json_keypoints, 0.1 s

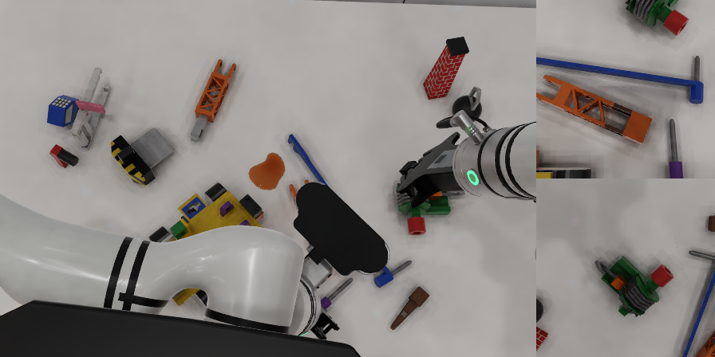R 339 -207 163, 35 17 -92, -67 74 -11, 0. L 214 -90 61, 17 -19 -97, -78 -63 -1, 24. Camera 97 -34 756, 38 -2 -93, -4 -100 0
{"right": {"points": [297.5, -227.5, 273.4, 346.0, -214.0, 164.0, 332.7, -199.2, 161.8]}, "left": {"points": [193.9, -66.5, 177.3, 196.7, -103.6, 61.1, 231.0, -75.7, 61.4]}}

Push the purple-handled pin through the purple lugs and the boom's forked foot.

{"right": {"points": [289.8, -218.7, 267.8, 337.8, -205.7, 158.1, 324.2, -191.3, 155.7]}, "left": {"points": [188.1, -71.9, 171.1, 190.0, -109.9, 55.1, 225.1, -82.0, 55.2]}}
